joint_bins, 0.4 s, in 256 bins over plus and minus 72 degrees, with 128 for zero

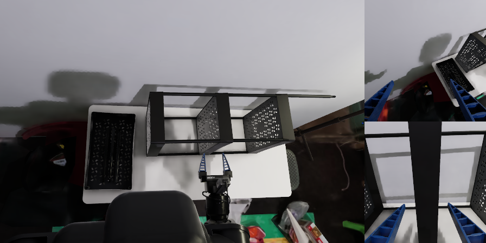R joints 26 -41 31 -90 130 54 70, 282 -318 169, 100 2 -1, 2 -100 0, 77. L joints 44 58 90 -121 -56 -80 -66, 243 420 545, 77 -30 -56, -37 -93 -2, 101. Camera 147 1 1196, 26 -18 -95, -3 -98 18

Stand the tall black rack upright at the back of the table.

113 131 124 132 122 115 125 158 128 128 128 128 128 128 128 255
